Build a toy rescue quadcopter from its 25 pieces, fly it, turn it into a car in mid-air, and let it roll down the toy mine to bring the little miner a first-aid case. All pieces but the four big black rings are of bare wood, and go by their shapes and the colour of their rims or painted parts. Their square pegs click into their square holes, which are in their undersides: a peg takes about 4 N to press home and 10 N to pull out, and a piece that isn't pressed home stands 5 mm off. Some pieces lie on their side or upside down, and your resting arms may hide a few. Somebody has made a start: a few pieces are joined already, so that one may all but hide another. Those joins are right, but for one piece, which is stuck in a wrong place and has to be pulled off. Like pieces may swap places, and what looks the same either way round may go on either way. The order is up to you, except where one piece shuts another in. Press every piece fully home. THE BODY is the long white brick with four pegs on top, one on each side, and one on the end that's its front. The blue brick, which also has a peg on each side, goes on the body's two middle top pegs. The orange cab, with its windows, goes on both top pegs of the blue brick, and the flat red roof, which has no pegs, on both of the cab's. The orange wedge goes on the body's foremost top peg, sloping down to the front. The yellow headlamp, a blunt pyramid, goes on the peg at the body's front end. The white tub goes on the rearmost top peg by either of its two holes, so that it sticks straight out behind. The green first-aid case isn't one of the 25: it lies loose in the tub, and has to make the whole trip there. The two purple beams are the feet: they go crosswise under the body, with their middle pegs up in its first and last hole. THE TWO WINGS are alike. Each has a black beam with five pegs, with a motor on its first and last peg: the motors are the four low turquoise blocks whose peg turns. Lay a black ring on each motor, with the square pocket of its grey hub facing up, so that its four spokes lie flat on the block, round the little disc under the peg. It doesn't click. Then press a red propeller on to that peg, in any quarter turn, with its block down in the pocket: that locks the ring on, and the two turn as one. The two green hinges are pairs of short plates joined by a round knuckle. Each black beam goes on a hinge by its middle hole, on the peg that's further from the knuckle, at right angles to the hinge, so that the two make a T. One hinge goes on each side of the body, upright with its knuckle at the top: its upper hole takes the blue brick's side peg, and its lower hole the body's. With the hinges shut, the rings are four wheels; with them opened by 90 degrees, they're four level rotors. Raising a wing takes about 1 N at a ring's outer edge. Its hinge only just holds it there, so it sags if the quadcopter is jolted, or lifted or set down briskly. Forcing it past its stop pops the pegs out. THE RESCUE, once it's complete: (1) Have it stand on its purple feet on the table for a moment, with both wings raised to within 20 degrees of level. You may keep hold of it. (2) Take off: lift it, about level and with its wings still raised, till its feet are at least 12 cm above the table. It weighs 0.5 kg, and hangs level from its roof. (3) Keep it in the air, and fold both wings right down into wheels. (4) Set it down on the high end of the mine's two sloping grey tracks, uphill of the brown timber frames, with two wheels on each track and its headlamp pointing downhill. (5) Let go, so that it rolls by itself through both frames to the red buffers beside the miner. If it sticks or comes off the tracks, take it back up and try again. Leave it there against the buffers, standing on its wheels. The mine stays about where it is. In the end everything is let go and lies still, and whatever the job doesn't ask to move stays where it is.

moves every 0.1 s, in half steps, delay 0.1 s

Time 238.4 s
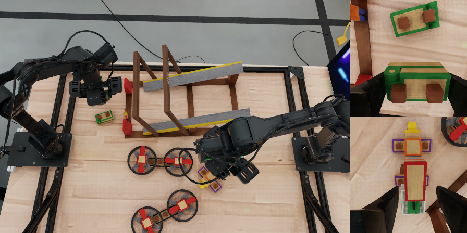C567 R541721307500600501437500578045 L432742370500600500401500483063

L509488458501494498490
L512484445500492497490
L517484429498488499490
L516492427498488499490
L514498426500488500490
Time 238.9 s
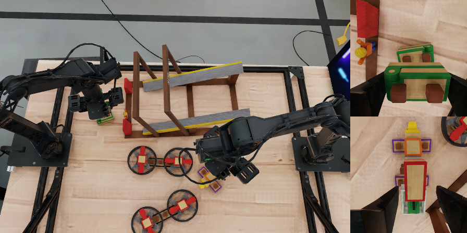C567 R541721307500600501437500578045 L435739356500600500403500476063

L515500429500488500490
L513508431497488500490
L515516432498488499490
L516518430500490500490
L510510456500494500490
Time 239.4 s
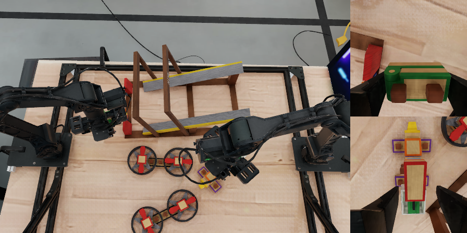C567 R541721307500600501437500578045 L439741340499600500405499468063

L509512458500492500490
L513518446498490499490
L516522430498488499490
L509514458498492499490
L509512458498494499490
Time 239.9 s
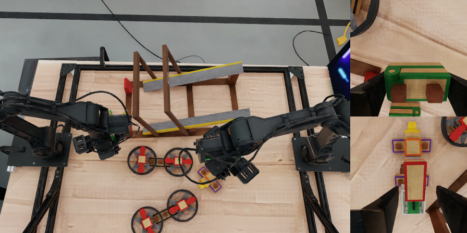C567 R541721307500600501437500578045 L442745326500600501409500459063

L513518443499492502490
L514520433499490502490
L510512456498492499490
L510510466498494499490
L510510466
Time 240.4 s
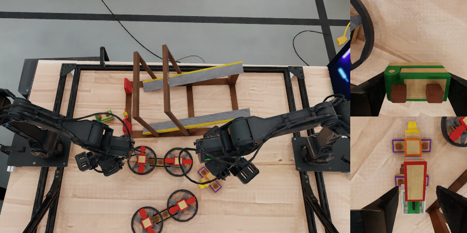C567 R541721307500600501437500578045 L444748315499600501410500455063

L510510466500494500490
L507508472
L507506479
L504504483498496499490
L503504487
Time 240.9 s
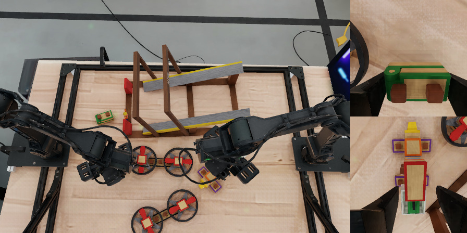C567 R541721307500600501437500578045 L446751309499600501412500452063

L505502488
L503502490
L503502490
L503502490500498500490
L504502493
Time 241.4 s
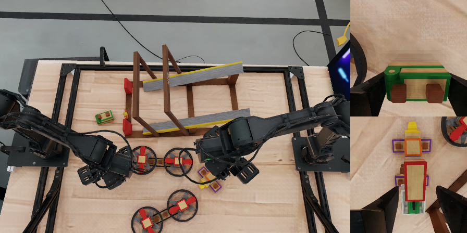C567 R541721307500600501437500578045 L446751306499600501413500451063

L501502496
hold
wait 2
L501508498
L501516498
L500518500
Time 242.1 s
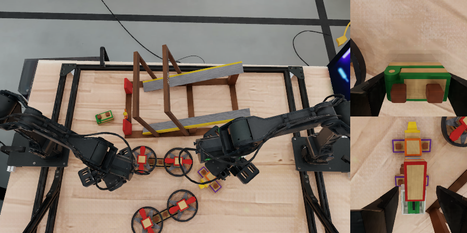C567 R541721307500600501437500578045 L447753305500600501413500451063

L499510502
L500508503
L500510500
L500510500
L500510500
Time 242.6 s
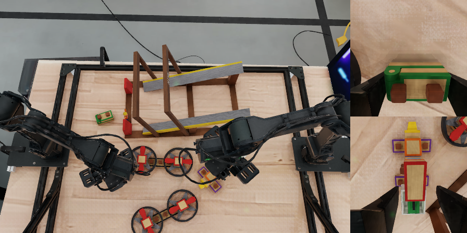C567 R541721307500600501437500578045 L447755305500600501413500450063

L500510500
L500508500
L499506502
hold
hold
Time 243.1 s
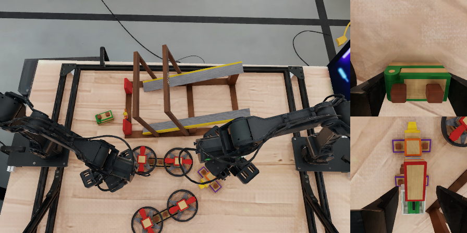C567 R541721307500600501437500578045 L447757305500600501413500451063

hold
R520482504499498507500 L500500500500500500515
R539462506498498512500 L499502502500498500515
R549456510497500513500 L500484500500498500513
R548456508497500513500 L498468499
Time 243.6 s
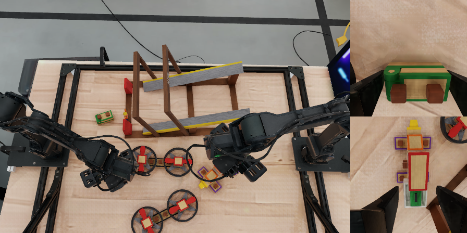C567 R547715309493600499437496577045 L447757305500600500413500450077

R530474504499500507500 L510446500498494499500
R510492500 L520432504498488499500
L522440505500486497500
L525444505500482500468
L532440508500476500468
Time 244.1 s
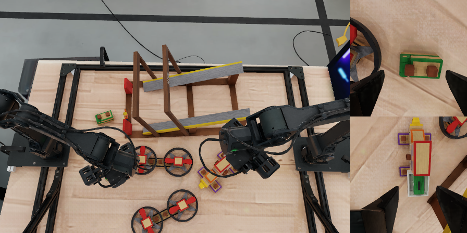C567 R551711309490599499437495577045 L451743306500600500418500443067

L539434509498474499479
L535436508500474500500
L536436507500474500500
L538436508498474499500
L541440510498470499500
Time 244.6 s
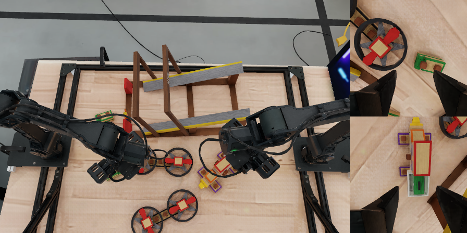C567 R551711309490600499437495577045 L460727308499600500433500425046

L546440510500468500500
L535458508500476500500
L538484508498474499500
L548504511498466499500
L555524512498462499500
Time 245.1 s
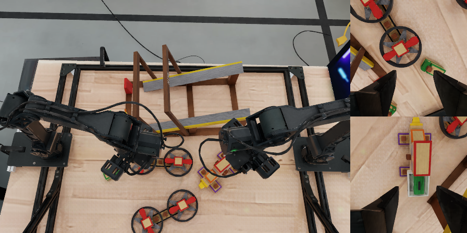C567 R551711309490599499437495577045 L470720311500600500454500411046

L551544511500464500500
L538542508500476500500
L538542508500478500500
L538542508498476499500
L536542507498476499500
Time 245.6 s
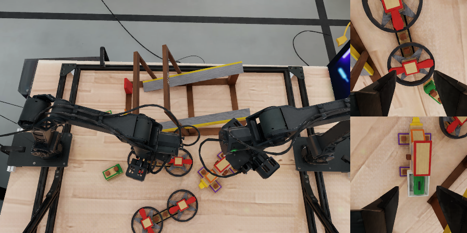C567 R551711309490599499437495577045 L479730313499600500474500403046

L520524504500484500500
L516520503500488500500
L519518505500488497500
L520520504498488499500
L517516504500490500500
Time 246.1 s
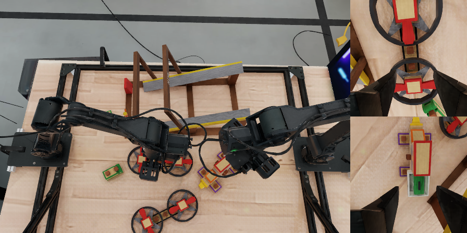C567 R551711309490599499437495577045 L485738314500600500489500401046

L512514502500492500500
L510510503500494500500
L507508501500494500500
L507506501
L507506501500494497500
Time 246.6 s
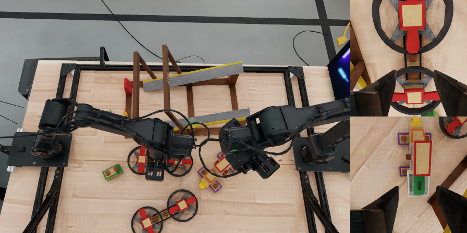C567 R551711309490599499437495577045 L487741314499600500494500400046

L507506501
L507506501500496500500
L503504503
hold
hold
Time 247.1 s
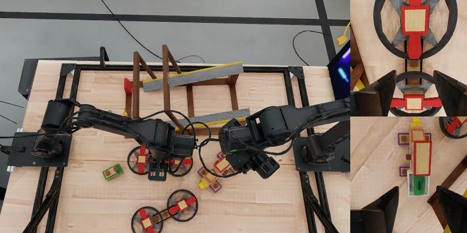C567 R551711309490600499437495577045 L489743315499600500496500400046

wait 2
R499508502487500510500 L501516498
R493516505475500521500 L501536498
R491520505468500526500 L500546497
R491520505468500526500 L500546500
R493520505470500527500 L500546500
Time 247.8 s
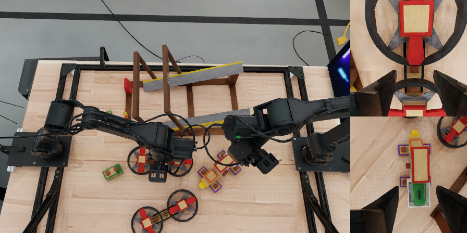C567 R549714310477596483438499579045 L489749315500600500496500400046

R492520506474500528500 L500546500
R491518505476498529500 L500528500
R491518505476496532500 L502508501
R493518505478496533500 L501500498498500499467
R492518506479496535500 L503500500498498499467
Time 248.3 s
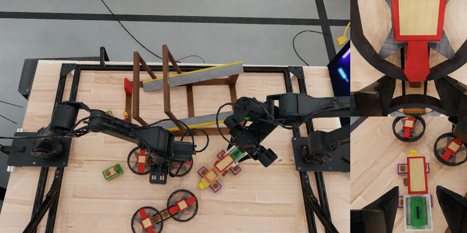C567 R547720312452578460437501578045 L488756314500600500496500400035

R495510503488498521500 L498474499500500500478
R500504500496498507500 L497446500500500500483
L493428499500504500483
L485426496500508500483
L482426493500512497490
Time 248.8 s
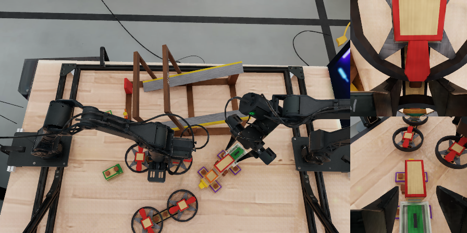C567 R547721312446571455436500577045 L487744314499600500494500400031

L488456495498508499490
L484458494500508500490
L475444492500514500490
L477442494501514498490
L464458491501520498490
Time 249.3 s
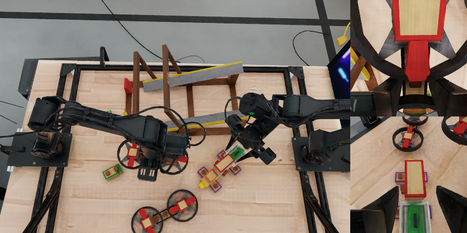C567 R547721312446571455436500577045 L482730313499600500483500401031

L452470486500528500490
L437482482500536500490
L434494479500538500490
L430504481502538501490
L431502480500540500490
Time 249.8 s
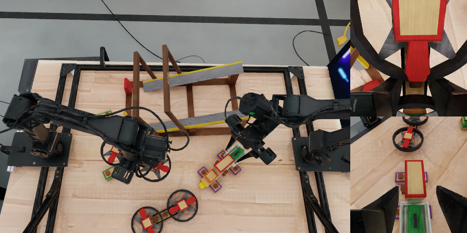C567 R547721312446571455436500577045 L467726309499600500457500410031

L431502480500540500490
L431502480500540500490
L431502480501540498490
L431502480501538498490
L436518481500536500490
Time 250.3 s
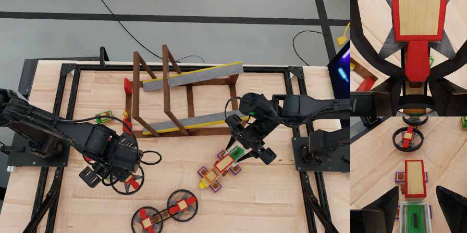C567 R547721312446571455436500577045 L450726303500600500428500430031

L443530484500534500490
L465526489500522500490
L479526493500512500490
L485530496500508500490
L485532496500508500490
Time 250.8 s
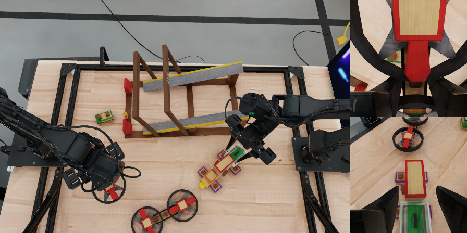C567 R547721312446571455436500577045 L441732301500600501418500443031

L490526497500506500490
L493520496500504500490
L493516499500504500490
L494512498
L494510498500504500490
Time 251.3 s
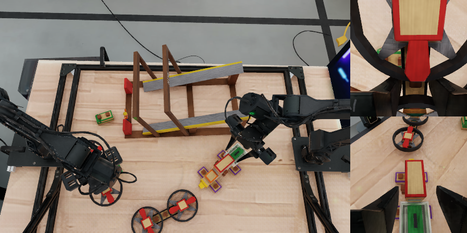C567 R547721312446571455436500577045 L439738301500600501415500448031

L497510497
L496510499
L497510497498502499490
L496508499
hold
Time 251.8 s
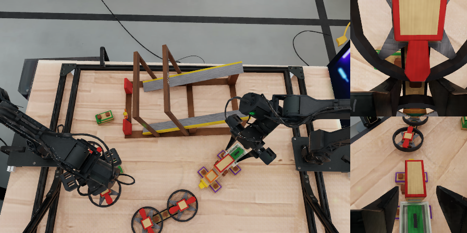C567 R547721312446571455436500577045 L438740300500600500414500449031

hold
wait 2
L509508505
L518512510501502498490
L518514510
L511508506
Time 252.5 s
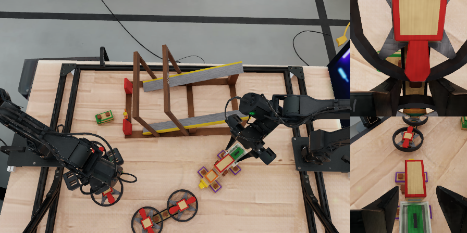C567 R547721312446571455436500577045 L440741301501600500413501450031

L508508506
L508506506
L509508505
L507506504
L507506504
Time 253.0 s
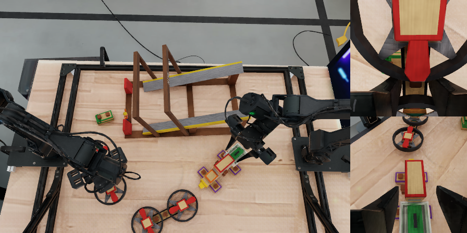C567 R547721312446571455436500577045 L442743302501600500413501450031

L507506504
L507506504
L505504504
hold
hold
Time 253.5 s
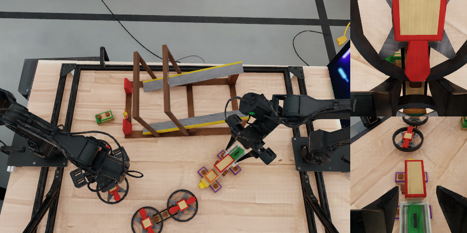C567 R547721312446571455436500577045 L443744303501600500413501450031

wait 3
L498504499500502500490
L498508499
L498508499
L499510502
L499510502
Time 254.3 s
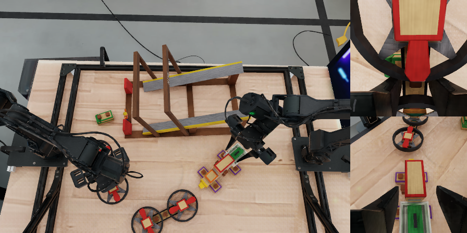C567 R547721312446571455436500577045 L443746303501600500413501451031

L497510500
L500504500
hold
hold
hold
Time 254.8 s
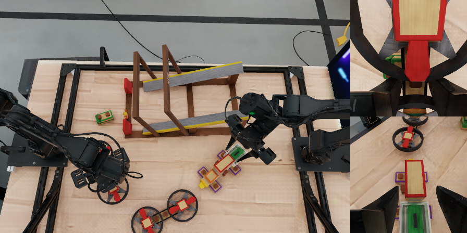C567 R547721312446571455436500577045 L443747303501600500413501451031

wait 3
L500504500
L500508500
L496512502
L496508502
L496504502
L496504502
L500498500
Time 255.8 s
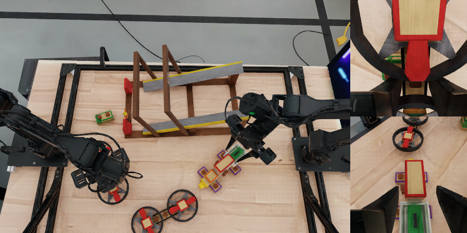C567 R547721312446571455436500577045 L443748303501600500413501451031

L501496498
L501496498
hold
hold
hold
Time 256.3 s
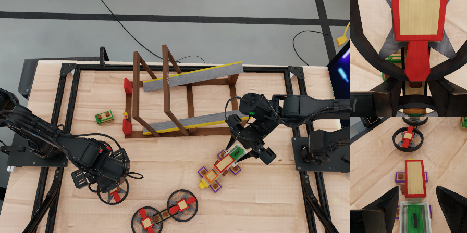C567 R547721312446571455436500577045 L443748303501600501413501451031

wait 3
R488512493 L503474500500502497490
R477526484 L504450501
R472532477 L518446500496508486490
R474532478 L528456500492514475490
R475532480 L538462501491518467490
R473530480497500500500 L541464500492518465490
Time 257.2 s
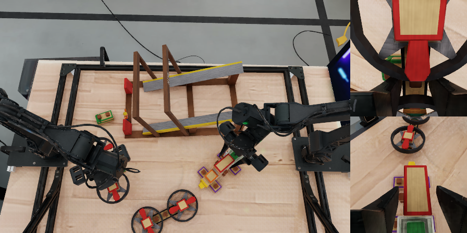C567 R541727308446571455436500577046 L447737303512599496410509457031

R475532480 L541464500495518465490
R474532478 L541464500495518465490
R485520487 L541462500497516463490
R494506495 L541462500499516463490
R500500500500500500467 L540462499499516463490
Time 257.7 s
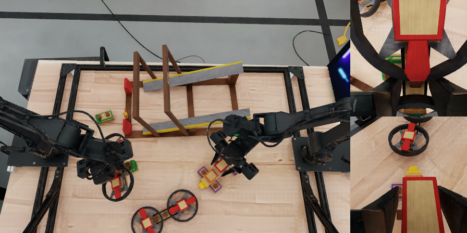C567 R536734303446571454436501577046 L459728303543589487412538470031

R500500500500500500467 L541464500501514464490
R498474499502498501478 L541462500502514463490
R497448497502496501483 L540462499503514461490
R479436488505484504483 L537466499505512463490
R465436476508474506483 L537466499505510465490
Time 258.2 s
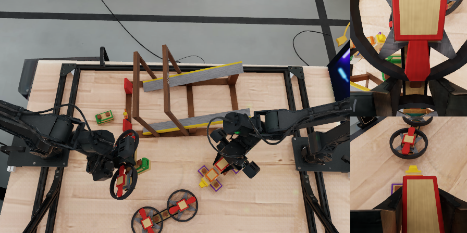C567 R535727303448571453433500575031 L470719303568571482426565482031

R469454477506476505490 L526476500505506475490
R469456477506474505490 L524478499506506477490
R462450477508470506490 L528472500507506472490
R465454479506474508490 L526474500506506474490
R467454478504474508490 L526476500508504475490
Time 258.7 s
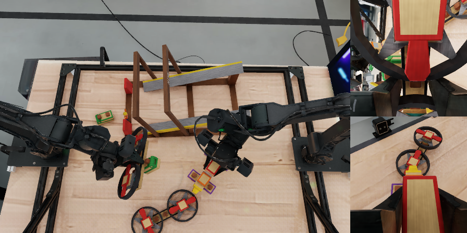C567 R526715297456572446417492556031 L477712303581555481443581489031

R464448475504472508490 L528472500507504472490
R467452478504474508490 L527476502506504477490
R468454476504474508490 L527476502508504475490
R467456478504476508490 L526478500508502475490
R468452479502476510490 L524476499508502475490
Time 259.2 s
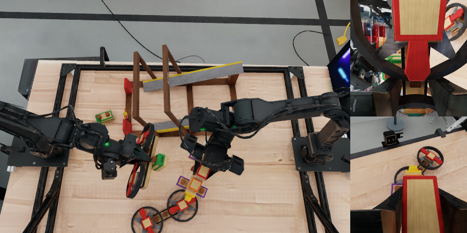C567 R518705291465571439408486536031 L484706303591537480461592496031

R480474489502486504490 L513488500506502487490
R485478493502488504490 L511492499506502489490
R485478490501488506490 L511488499505500488490
R485476490501488506490 L511490499505500488490
R488480490500490503490 L510494500503500490490
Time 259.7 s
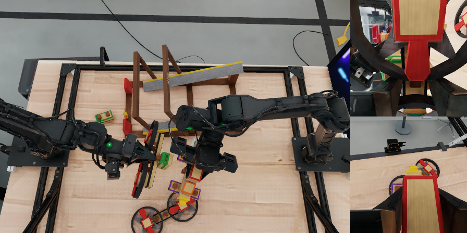C567 R513699288470570435405482525031 L488702304595527482473596500031

R489484491500492503490 L508496499504500493490
R492486494499494504490 L506494499502500494490
R492488494499494504490 L506496499
R493490496 L504496501501500496490
R493488496500496503490 L504496501502500494490
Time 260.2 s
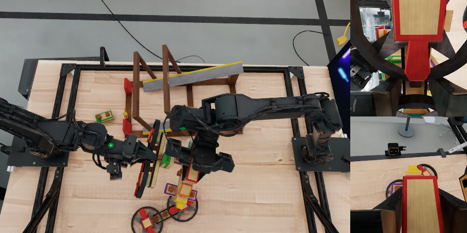C567 R511696287472570434404481521031 L489701304596523482477597502031

R493488496500496503490 L506494499502500494490
R495490496 L503498500
R497494497
hold
hold
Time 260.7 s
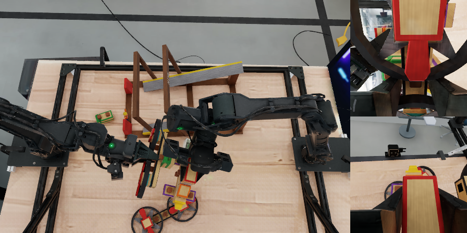C567 R510695286473570433404480519031 L490701304596520482480598503031

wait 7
L503512490
L505520481
L504522480
L502514488
L501512493
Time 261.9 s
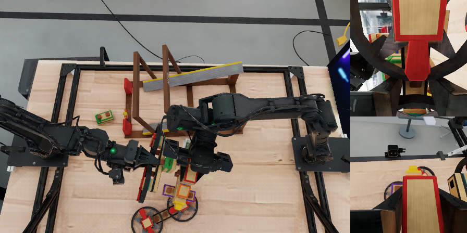C567 R510695286473569433404480519031 L491704300596520482480598504031

L501514493
L500514490
L500512490
L502508494
L501508496
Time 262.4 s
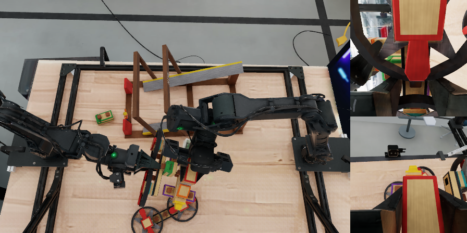C567 R510695286473569433404480519031 L492706298596520482480598504031

L501510496
L501510496
L500506497
hold
hold
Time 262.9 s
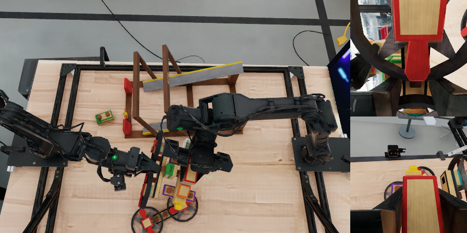C567 R510695286473569433404480519031 L492707297596520482480598504031

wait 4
L503502497501500498490
L507500495
L508502496
L510500498
L507500498
hold
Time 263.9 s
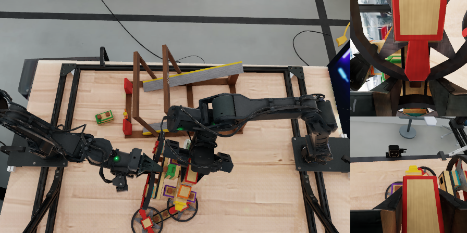C567 R510695286473569433404480518031 L493708297596519482481598504031

hold
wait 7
L504502498
L511504496
L514502496
L512502495
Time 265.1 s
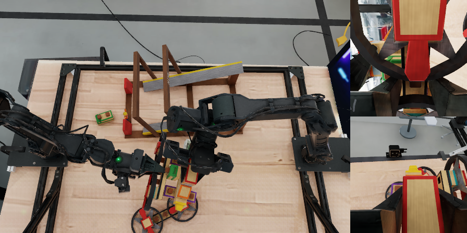C567 R511695286474570433403482518031 L495708296596519482481598504031

L509502495
L509502495
R496498505 L511502496
R495496503 L511502496
R493496505 L507502498
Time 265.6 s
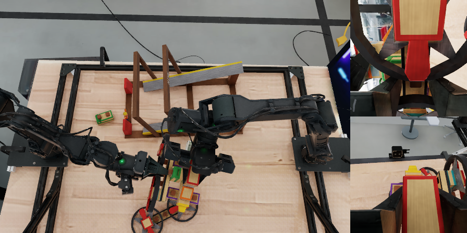C567 R512695285476570432403484518031 L497709295596520482481598504031

R493496505 L504500498
R493496505
R493498505
R493498505
R492496506
R492496506
R492496506
R492496506
R493496505
R493498505
R493498505
R493498505
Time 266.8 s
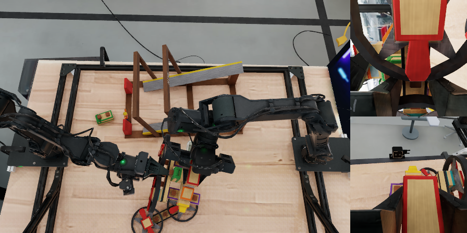C567 R512695285476569432403483518031 L497709295597519482481598504031

R493498505
R493496505
R493496505
R493496505 L504500498
R493496505 L508502496
R493496505 L507500498
R493496505
R492498506
